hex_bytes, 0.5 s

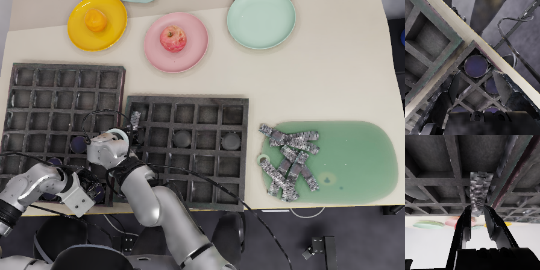R -314 801 195, 3 92 40, -100 0 8, 21. L -426 813 51, 11 98 -14, -75 -1 -66, 58. Camera 867, -15 96 22, 99 16 0

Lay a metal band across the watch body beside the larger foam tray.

8077F48057F68067FEE118008008008008008004B3
